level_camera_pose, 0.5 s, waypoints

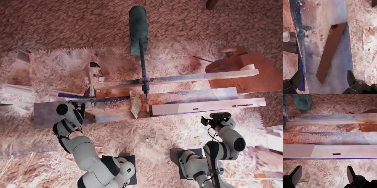R 536 1188 71, -4 88 46, 100 0 8, 90. L -433 1390 115, -6 100 3, -5 3 -100, 89. Camera 1585, 5 98 19, 100 -6 0
R634797268496588546600500508090 L392848279494600503495503400089

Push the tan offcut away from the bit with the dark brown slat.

L381865280500600500465500406089
